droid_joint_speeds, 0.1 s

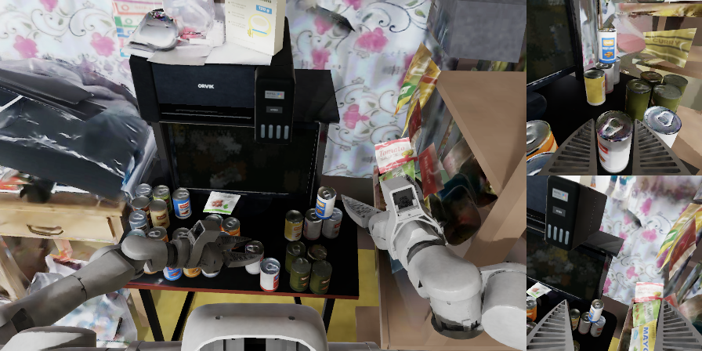R joints -132 -68 81 -168 112 -40 -55, 434 -237 436, 93 5 -36, 16 -94 29, 119. L joints 43 53 56 -92 -42 6 -27, 560 14 77, 42 -79 -46, -88 -47 0, 53. Camera -180 -1 1040, 73 -1 -68, 0 -100 2

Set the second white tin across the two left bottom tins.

[0.00, 0.00, 0.00, 0.00, 0.00, 0.00, 0.00, 0.01, 0.01, -0.01, 0.00, 0.02, -0.01, -0.05, -0.01, 0.65]
